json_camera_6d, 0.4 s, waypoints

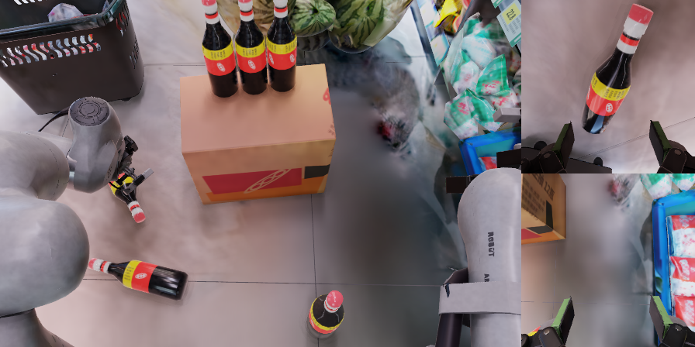R 383 21 680, -1 4 100, 100 0 1, 88. L -390 -7 1021, -21 33 92, -62 69 -38, 88. Camera 987, -5 -52 -85
{"right": {"position": [0.383, 0.021, 0.680], "rotation": [-0.004, -0.999, 0.037, 1.000, -0.003, 0.009], "gripper": 0.088}, "left": {"position": [-0.390, -0.007, 1.021], "rotation": [0.758, 0.650, -0.059, -0.619, 0.686, -0.382], "gripper": 0.088}}

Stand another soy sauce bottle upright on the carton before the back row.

{"right": {"position": [0.397, 0.025, 0.679], "rotation": [-0.011, -0.998, 0.065, 0.999, -0.014, -0.048], "gripper": 0.088}, "left": {"position": [-0.403, 0.000, 1.063], "rotation": [0.503, 0.864, -0.018, -0.838, 0.483, -0.252], "gripper": 0.088}}
